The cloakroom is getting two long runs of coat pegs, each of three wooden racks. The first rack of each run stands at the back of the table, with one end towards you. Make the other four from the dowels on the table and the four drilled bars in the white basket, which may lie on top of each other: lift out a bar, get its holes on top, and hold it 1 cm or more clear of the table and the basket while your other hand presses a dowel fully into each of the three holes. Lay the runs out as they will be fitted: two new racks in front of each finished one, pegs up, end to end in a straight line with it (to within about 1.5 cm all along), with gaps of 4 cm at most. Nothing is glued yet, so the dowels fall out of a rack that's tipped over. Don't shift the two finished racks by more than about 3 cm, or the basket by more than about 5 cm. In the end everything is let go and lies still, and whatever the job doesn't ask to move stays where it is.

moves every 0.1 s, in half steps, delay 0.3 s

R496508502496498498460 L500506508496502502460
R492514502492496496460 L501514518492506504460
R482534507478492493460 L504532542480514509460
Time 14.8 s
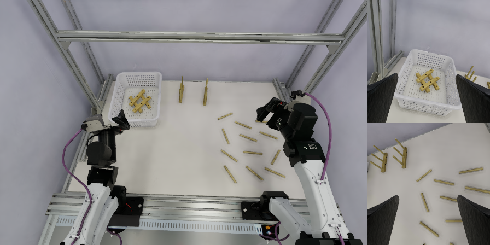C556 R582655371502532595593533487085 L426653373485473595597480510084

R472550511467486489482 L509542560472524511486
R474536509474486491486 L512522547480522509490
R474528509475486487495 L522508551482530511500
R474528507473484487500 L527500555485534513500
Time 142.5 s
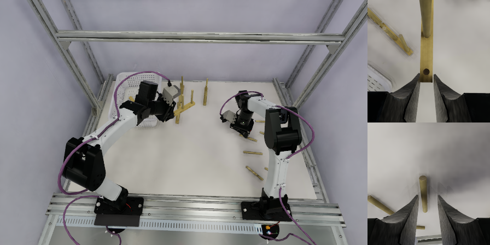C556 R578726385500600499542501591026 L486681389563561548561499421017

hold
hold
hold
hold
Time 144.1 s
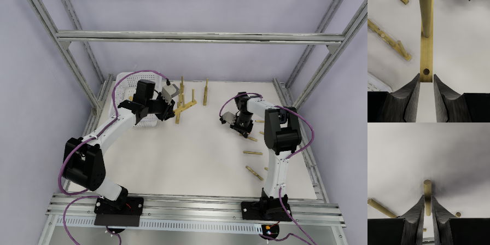C556 R578727384500600498541501591008 L487679390569556545556498417017

R476388509515506523493 L494504498
R464380506518508535493 L496496500
R466400502516508533493 L500494500
R460400504518510541493 L500494500
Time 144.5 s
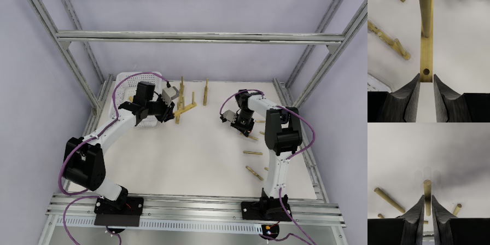C556 R577719384499600497542503591008 L487682389569557544554499416017

R458400504518512547493
R452394502521516555493
R446384504525516559493
R440378505527516561493
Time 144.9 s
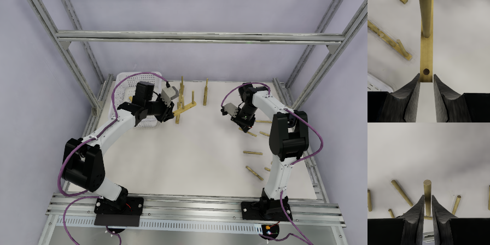C556 R572709383484599502544505590008 L486681389570556545554500416017

R438378503527514563493
R438384499523514563493
R438390499523514563493
R434394499523514563493
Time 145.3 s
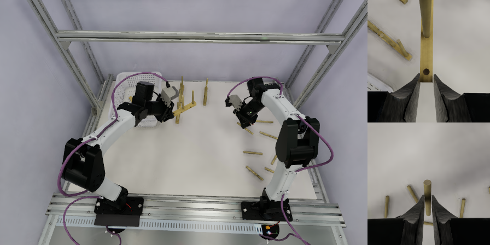C556 R567698383465593512549508587008 L486681389570556545554500416017

R430394499523514565493
R424392501525512565493
R420390504527512565493
R438410507524508551493
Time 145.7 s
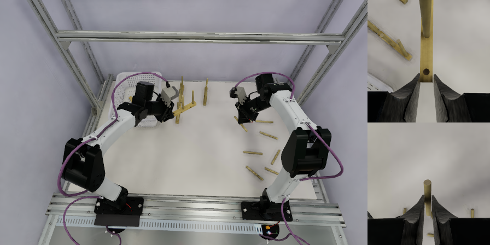C556 R558685381443579523554515583008 L486681389570556545554500416017

R430414507524508549493
R420416508526506547493
R422424504524504543493
R414418502526504543493
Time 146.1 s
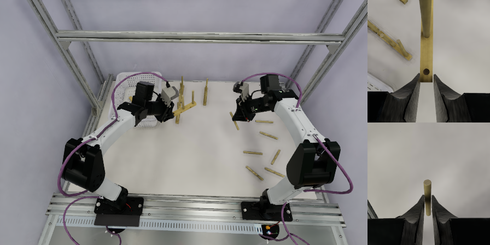C556 R551676380430563533557522579008 L486681389570556545554500416017

R412414506530506545493
R406418504528508545493
R402416505530508545493
R406410510532512545493
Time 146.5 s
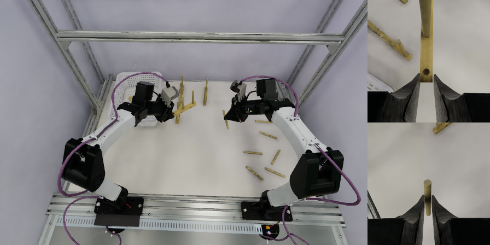C556 R541672378423551538557527578008 L486681389570556545554500416017

R411408514532514545493
R413408514532516547493
R413402516532516547493
R415402514534518546493
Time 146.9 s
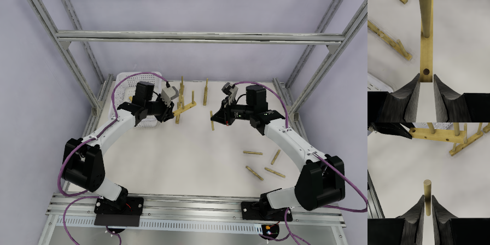C556 R526669375417536542553533578008 L486681389570556545554500416017

R417406530534512546493
R418418546534506548493
R438434553530504541493
R453448558526498535493
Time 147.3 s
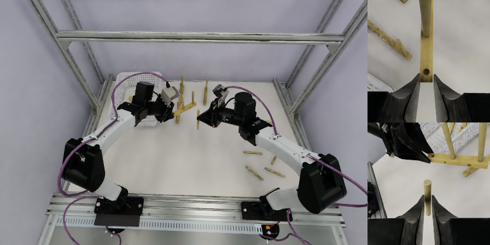C556 R509663373414518547550536578008 L486681389570556544554500416017

R464442552527494531493
R468432550531490529493
R474428543531490525493
R478422535531492523493
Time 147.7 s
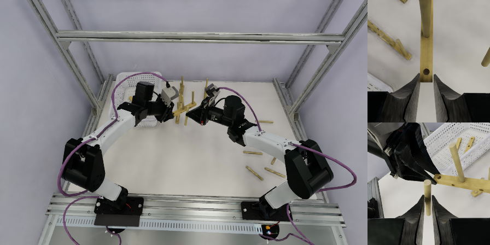C556 R500666380412506548546540579008 L486681389570556544554500416017

R483422529529496521493
R487430529527500519493
R489438527523500515493
R489444529523502513493
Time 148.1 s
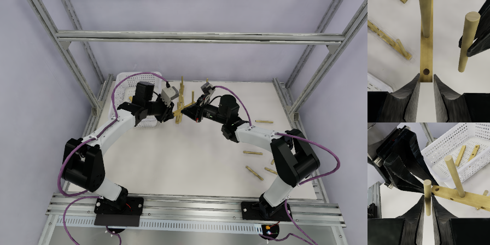C556 R496666385411500545541540582008 L486681389570556544554500416017

R493442524521502513493
R493444524521506511493
R491446522518512509493
R491446520518512509493
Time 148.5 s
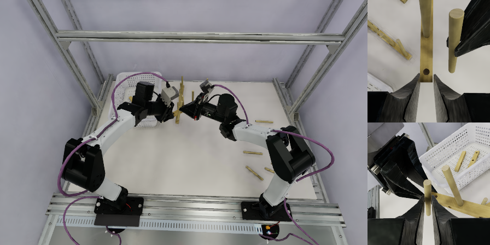C556 R494666387411497545540539583008 L486681389570556544554500416017

R491446518518510509493
R495448516518506509493
R499448518518506509493
R499448516518504509493
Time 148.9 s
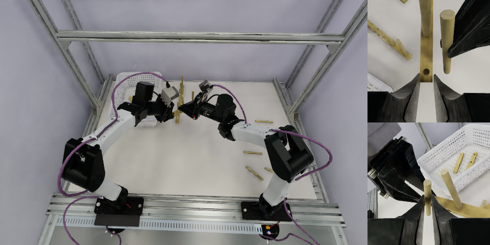C556 R493666388412497547542539582008 L486681389570556544554500416017

R499448516518504509493
R499450512516502509493
R500464508514502505493
R500482504508500502493
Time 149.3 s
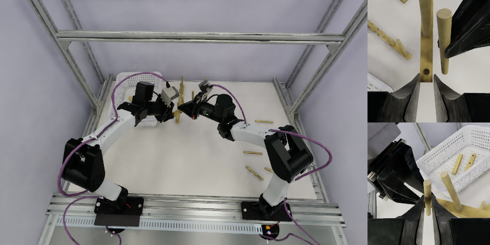C556 R493665389413496548543539581008 L486681389570556544554500416017

R502496502
hold
hold
hold
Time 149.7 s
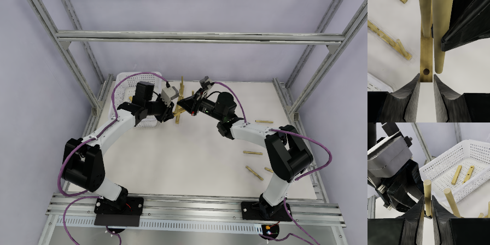C556 R493659390413490548542535584008 L486681389570556544554500416017

hold
hold
hold
R496504502496506500493
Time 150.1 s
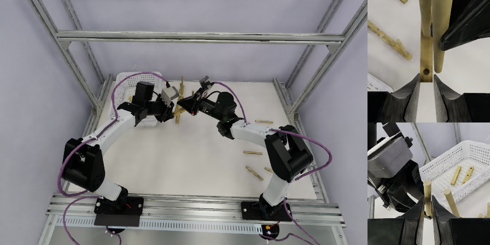C556 R493659390413490548543534584008 L486681389570556544554500416017

R492506506494512502493
R490508510490520502493
R486512511488524503493
R486518509488522501493
R490522506488518499493
R496528508486516495493
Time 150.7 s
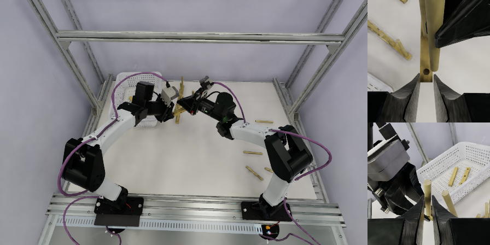C556 R492659391416490554547535581008 L486681389570556544554500416017

R496532506486516495493
R496528502488512495493
R494524500490510494493
R496524500492510494493
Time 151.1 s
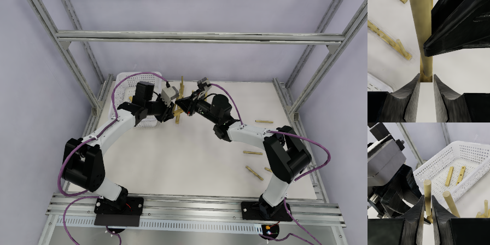C556 R491660392420492560553537576008 L486681389570556544554500416017

R496524500492510494493
R496524500494510494493
R496520498494508494493
R496518498496506496493
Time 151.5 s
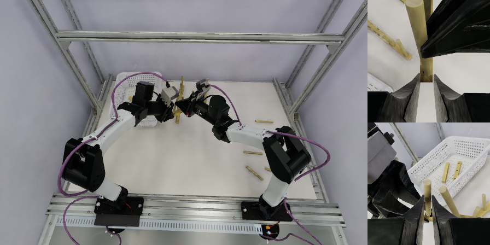C556 R491663393423496564558538572008 L486681389570556544554500416017

R498516498496504496493
R496512496
R496512496
R496510494
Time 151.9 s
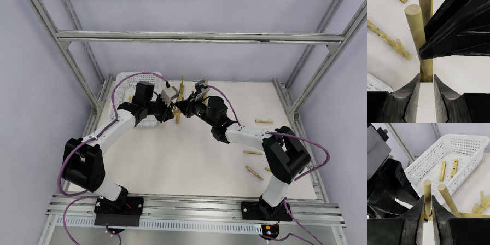C556 R490664393425498566561538570008 L486681389570556544554500416017

R496510496
R498508496
R500508498
R500508498
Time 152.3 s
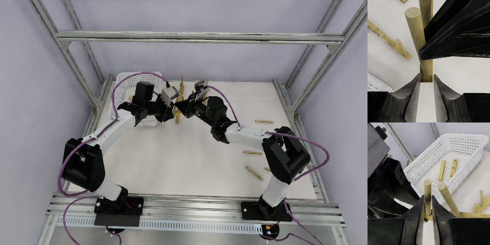C556 R490665393426499567561538569008 L486681389570556544554500416017

R500506498
R500508498
R500506498
R500506498
R500506498
R500506498
R500506498
R500506500
R502506500500500498493
R502506502504500496493
R502506502506500494493
R504506502508500492493
R504506504510500490493
R504506504510500490493
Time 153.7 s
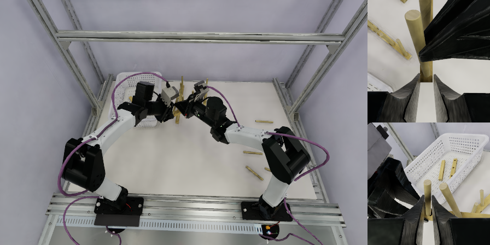C556 R490665392426499567562538569008 L486681389570557544554500416017

R500504498517496485493
R496502494523492481493
R494500490529488479493
R492500490529488479493
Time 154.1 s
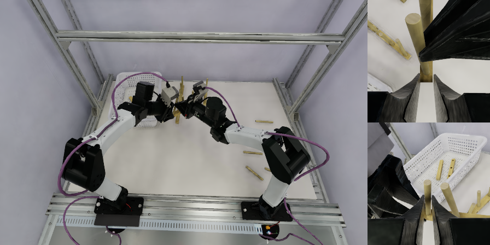C556 R490665392425499566562532571008 L486681389570557544554499416017

R494500490525488481493
R494500490525488483493
R491500488525488483493
R491500488525488485493
